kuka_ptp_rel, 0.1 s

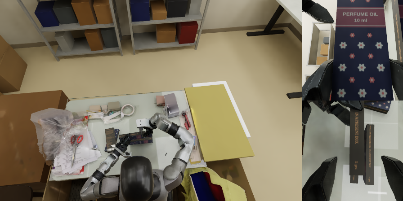R joints -83 -48 54 1 36 50 63, 294 -13 189, -4 56 -83, 100 6 0, 56. L joints -5 50 -29 -14 51 -7 13, 285 72 135, 77 -63 -3, -5 0 -100, 61. Camera -89 -46 1124, 54 -4 -84, -9 -100 -2

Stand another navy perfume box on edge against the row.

R: PTP_REL {A1 -0.16, A2 0.13, A3 -0.15, A4 -0.05, A5 0.27, A6 0.45, A7 -0.22}
R: GRIP(56.0)
L: PTP_REL {A1 -0.33, A2 -0.17, A3 -0.14, A4 -0.03, A5 0.32, A6 -0.08, A7 -0.04}
L: GRIP(47.0)
